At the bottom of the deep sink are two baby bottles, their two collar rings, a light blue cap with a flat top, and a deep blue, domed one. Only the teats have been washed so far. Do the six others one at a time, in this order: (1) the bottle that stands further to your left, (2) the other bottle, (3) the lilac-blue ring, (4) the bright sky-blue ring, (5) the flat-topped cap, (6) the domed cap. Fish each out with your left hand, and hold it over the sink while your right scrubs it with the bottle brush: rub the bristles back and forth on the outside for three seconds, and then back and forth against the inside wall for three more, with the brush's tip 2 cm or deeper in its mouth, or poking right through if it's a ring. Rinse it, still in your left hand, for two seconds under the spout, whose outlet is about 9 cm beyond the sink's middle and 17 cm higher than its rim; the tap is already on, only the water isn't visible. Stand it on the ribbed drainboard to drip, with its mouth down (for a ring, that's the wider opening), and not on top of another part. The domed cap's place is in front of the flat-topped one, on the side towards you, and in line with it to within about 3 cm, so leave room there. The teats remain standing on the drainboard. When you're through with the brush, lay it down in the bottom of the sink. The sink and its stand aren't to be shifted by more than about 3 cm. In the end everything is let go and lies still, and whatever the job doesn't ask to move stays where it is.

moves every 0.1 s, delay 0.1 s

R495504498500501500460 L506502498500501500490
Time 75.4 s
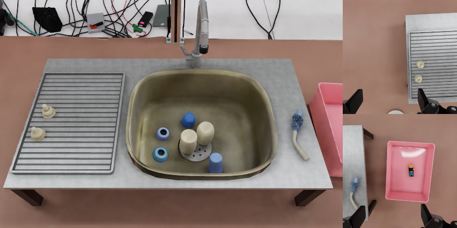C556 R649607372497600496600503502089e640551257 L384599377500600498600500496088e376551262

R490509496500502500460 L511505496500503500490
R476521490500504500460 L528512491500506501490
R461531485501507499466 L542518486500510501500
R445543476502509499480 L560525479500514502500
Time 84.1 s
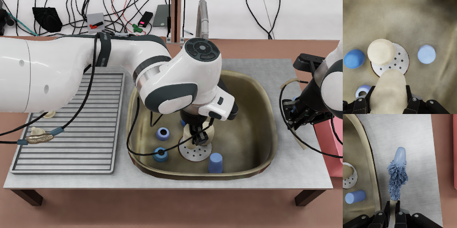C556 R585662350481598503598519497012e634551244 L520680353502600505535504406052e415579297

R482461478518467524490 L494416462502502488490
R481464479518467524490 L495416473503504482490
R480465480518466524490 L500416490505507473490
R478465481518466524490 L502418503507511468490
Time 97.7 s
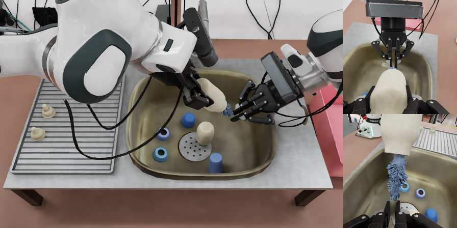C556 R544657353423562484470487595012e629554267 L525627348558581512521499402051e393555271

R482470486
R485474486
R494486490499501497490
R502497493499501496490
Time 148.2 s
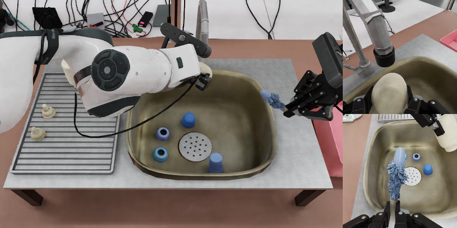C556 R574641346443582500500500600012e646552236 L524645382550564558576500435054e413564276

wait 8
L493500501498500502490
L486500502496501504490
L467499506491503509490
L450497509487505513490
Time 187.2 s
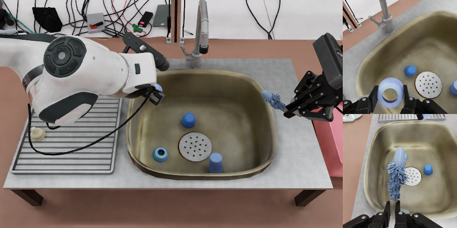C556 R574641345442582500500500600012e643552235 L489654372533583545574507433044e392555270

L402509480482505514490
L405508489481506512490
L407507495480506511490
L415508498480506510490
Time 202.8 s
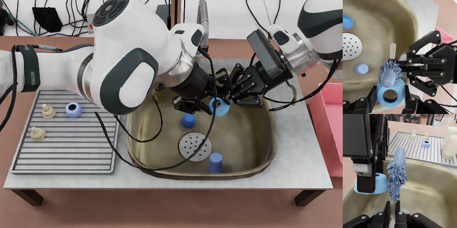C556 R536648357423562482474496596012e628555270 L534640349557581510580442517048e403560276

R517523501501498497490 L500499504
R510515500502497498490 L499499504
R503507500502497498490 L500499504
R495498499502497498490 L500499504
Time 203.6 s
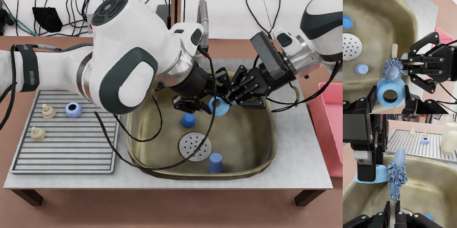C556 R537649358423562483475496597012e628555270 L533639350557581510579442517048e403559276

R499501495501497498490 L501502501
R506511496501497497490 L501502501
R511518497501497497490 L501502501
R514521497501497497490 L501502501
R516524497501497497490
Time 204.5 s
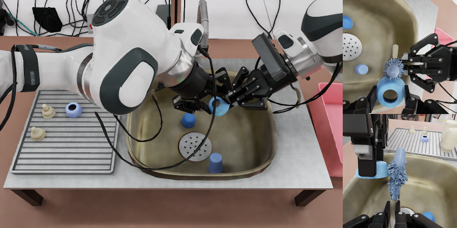C556 R540651358424562483476497597012e628555270 L534640350557581510579442517048e403560276

R487489494502496499490
R485487493502496498490
R491493493501496498490
R497500493501496498490
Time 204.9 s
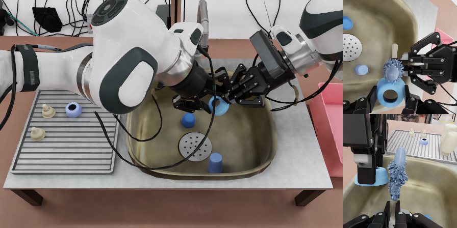C556 R537648359423562483475495597012e628555270 L533640350557581511579442517048e403560276

R505510494500497498490
R511518496500497498490
R513521496500497498490
R515522497501497498490 L501497500
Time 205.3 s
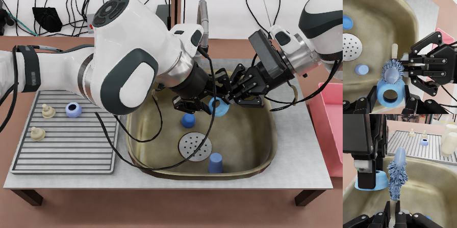C556 R537649358423562483475496597012e628555270 L534641350557581510580442517048e403560276

R510516497501496498490 L500496501
R503508497501496498490 L500496501
R494498496502496499490 L499498501
R489491494502496499490 L499498500
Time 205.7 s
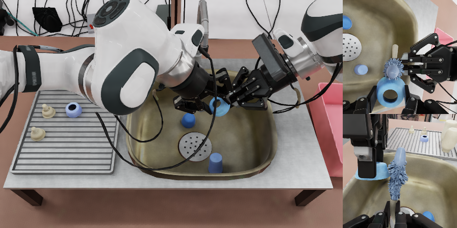C556 R540651358424562483476497597012e628555270 L534640350558581510579441517048e403560277

R487488493501496499490
R485487491501496498490
R491494491501496498490 L498501498
R497501492501496498490 L498502498
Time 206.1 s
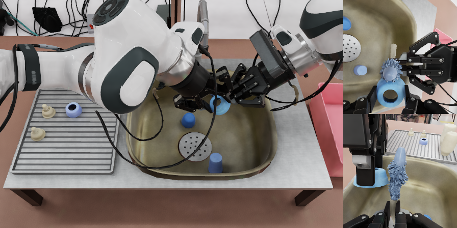C556 R537648359423562483475495597012e628555270 L534639350558581511579441516048e403560277

R505510494500496498490 L498501498
R511518496500497498490 L499501498
R514521496500497498490 L499501498
R516523496500496498490 L499501499
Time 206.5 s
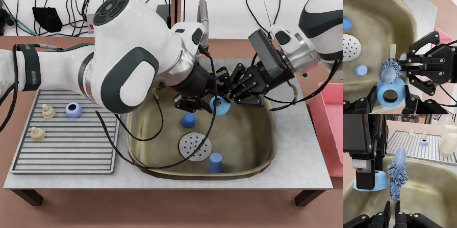C556 R537649359423562483475496597012e628555270 L534640350558581510579442516048e403560277

R510517496501496498490
R502508496501496498490
R494498495502496499490
R489490494502496499490
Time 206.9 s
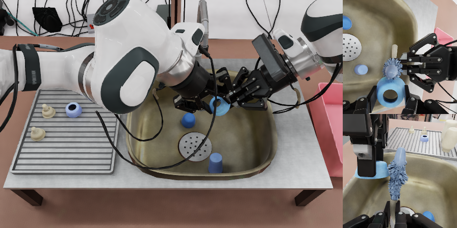C556 R540651358424562483476497597012e628555270 L534640350557581510580442516048e403560277

R487487493502496499490
R485485492501496498490
R490491496501496498490
R495498499501496498490
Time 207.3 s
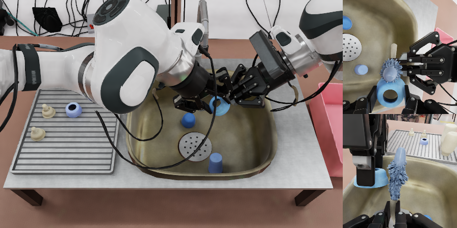C556 R537648358423562483475495597012e628555270 L534640350557581510580442516048e403560277

R504511505501496498490
R511521510501496497490
R521535511502496498490
R530546512503494498490 L500500498
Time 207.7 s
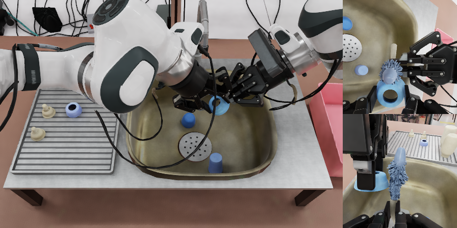C556 R537649359423562483475495597012e628555270 L534640350557581510580442517048e403560277

R532546502504494499490 L500500497
R530540492505494499490 L501500496
R521525483505494500490 L501500496
R514513479505495501490 L501500496
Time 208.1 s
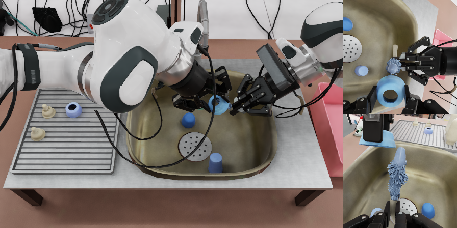C556 R547662358425563481470493595012e628556274 L533640351557581511579442517048e403560277

R509503482505496501490 L501499496
R507498486504498501490 L501499496
R505496491504499501490 L501499497
R503496496504499500490
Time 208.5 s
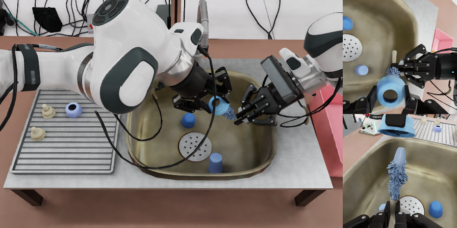C556 R548664354425563480468492594012e628555272 L533640350557581511580442517047e403560276

R502498499504499500490
R501499500503499500490
R501501501503499500490
R501501501503499500490
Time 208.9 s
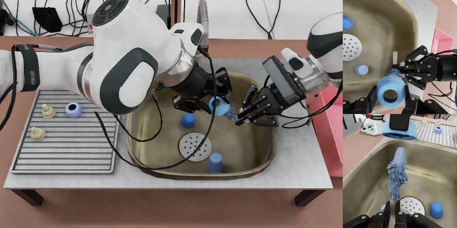C556 R548663353425563480468491594012e629555271 L534640350557581511580442517047e403560276

hold
hold
hold
hold
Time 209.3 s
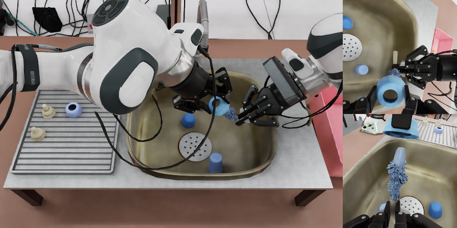C556 R549663353425563481467489594012e629555271 L533640350557581511580442517047e403560276

hold
hold
hold
hold
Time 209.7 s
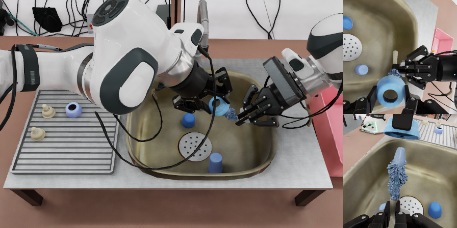C556 R549663353425563481467489594012e629555270 L534640350557581511580442517047e403560276

hold
R497497499500501500490
R495495497500502501490
R490488495
R486482494
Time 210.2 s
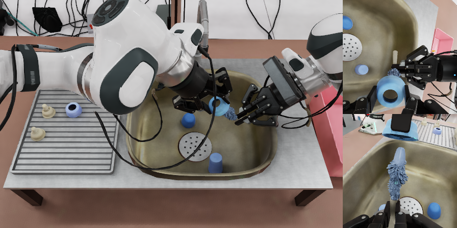C556 R548662353424563482468488594012e629554269 L534640350557581511580442517047e403560276

R485477490497503499490
R485476487494505498490
R488479483491508497490
R492484481488509496490
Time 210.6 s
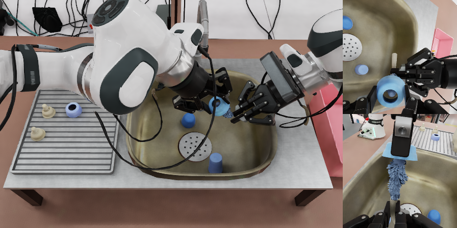C556 R543655350424562483471491595012e630553265 L534640350557581511580442517047e403560276

R497492485491507496490
R500497491494505497490
R502503494496502498490
R504506496497501498490 L499501503
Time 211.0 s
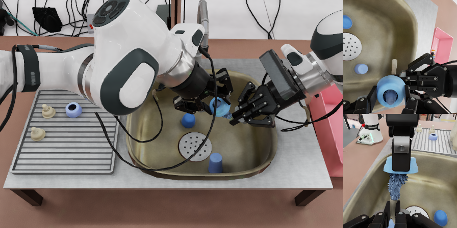C556 R543653347424562483476497597012e631552262 L534640349557581510580442517047e403560276

R503506497 L499501503
R503505497 L499501502
R500501497
R498497498
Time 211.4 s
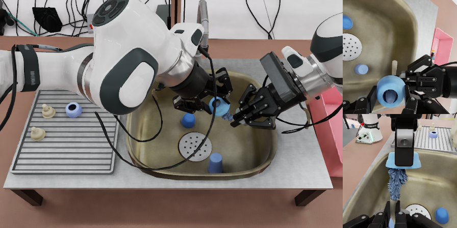C556 R543655347424563483477498597012e631552262 L534640350557581510580442517047e403560276

R496494498
R494492498
R494492498
R494492498
R496496498
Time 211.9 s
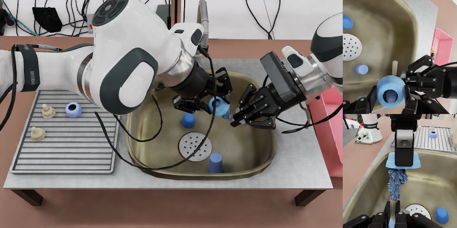C556 R543654347424563484477498597012e632552262 L534640350557581510579442517047e403560276

R498499497
R501502497
R502504497
R502503497
R501502497
R499499497
R496496497
R495495497
R494494498
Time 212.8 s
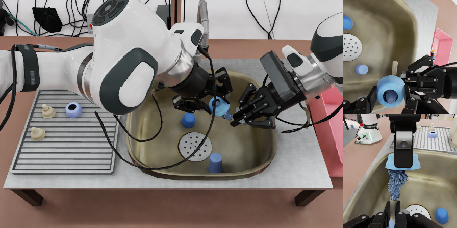C556 R543654347424563484478498597012e632552262 L534640350557581510579442517047e403560276

R496496497
R498498497
R501502497
R503505496
R504505496
R504505497
R502502497
R500500497
R498497498
R496495498
R497495498
R497496498
R499499497
R502502497
R503504497
R504506497
R503504496
R502503496
R500500497
R498497497
R497496497
R496495497
R498497497
R500500497
R502502497
R504505497
R504505497
R504505497
R502503497
R500500497
R498497497
R496495497
R497496497
R497497497
R500499497
R502502497
R503505503503496501490
R503508509507493502490
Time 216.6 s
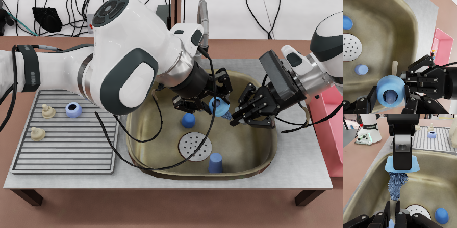C556 R543654347424563484478499598012e631552262 L534640350557581511579442517047e403560276

R510519515509491502490
R516530519509491502490
R517534518506493501490
R517533516503496501490
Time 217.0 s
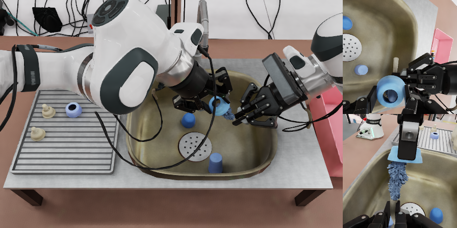C556 R546657349424563484472490595012e631553263 L533640350557581511579442517047e403560276

R510523512 L502500496
R505513510 L503500495
R500506508 L503499495
R499503508 L503499496
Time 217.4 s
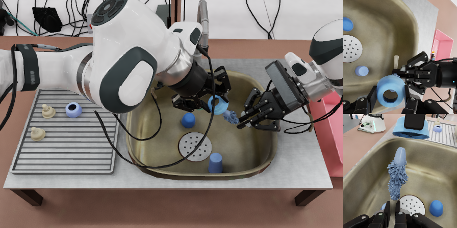C556 R549664351425564484470488595012e630554267 L533640351557581511579442517047e403560276

R499503508 L502499497
R499503508
R499503507
R499503506
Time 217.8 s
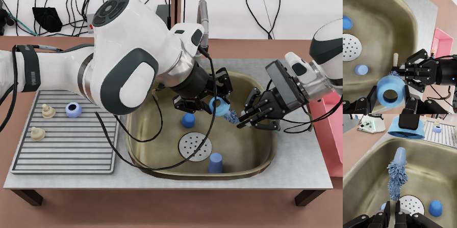C556 R549664351425564484470488595012e630554268 L534640350557581511579442517047e403560276

R499502504
R499501502
hold
hold
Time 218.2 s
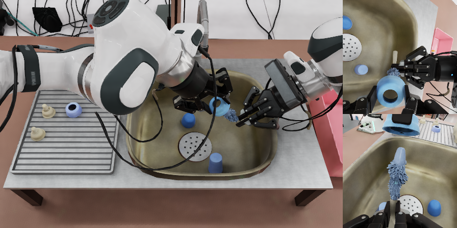C556 R549665353424563483469488594012e629554270 L534640350557581511579442517047e403560276

R500498498
R500498498
R500499498
R500499498
R500499498
R500499498
R500499498
R504503498 L499501502503501501490
R507506498 L498501504506502502490
R513499488498501502490 L496501510514506506490
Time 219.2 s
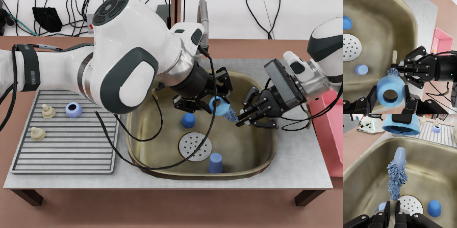C556 R549665353424563483469488594012e629554270 L534640350557581511580442516047e403560276

R519490479497502505490 L494501515520509510490
R523472464496504508490 L493501522528512513490
R525455452495505510490 L492501526533515515490
R532441449495509505490 L493504532536517515490
